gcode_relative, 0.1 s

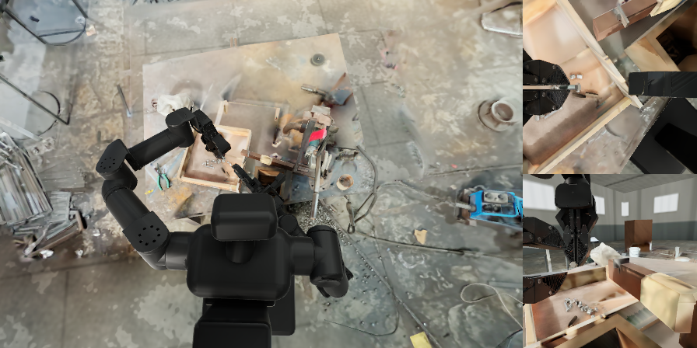R 356 74 182, 69 68 -25, -18 -17 -97, 32. L 426 154 162, -17 -17 -97, -72 69 1, 7. Camera 1 -44 1254, 30 1 -95, 6 -100 1

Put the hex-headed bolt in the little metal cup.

T1 G91 G1 X3.8 Y6.0 Z-1.9 A-0.5 B0.4 C0.3 S33.9
T2 G91 G1 X-2.3 Y-2.0 Z1.4 A0.0 B0.0 C0.0 S0.0
